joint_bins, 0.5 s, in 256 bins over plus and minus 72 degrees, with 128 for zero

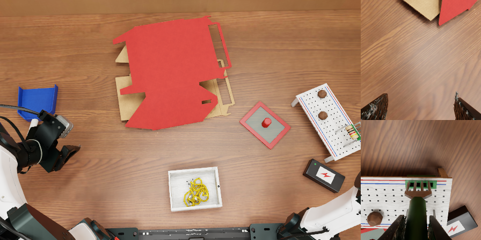R joints -39 109 95 -75 0 29, 280 -481 154, 3 -1 -100, -93 -37 -2, 17. L joints 39 82 53 -58 37 80, 251 324 135, 42 -43 -80, -68 -73 3, 60. Camera 29 36 910, 33 -1 -94, -3 -100 0

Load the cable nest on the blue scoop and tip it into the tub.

128 135 129 129 128 128 0 128 128 128 128 128 128 163
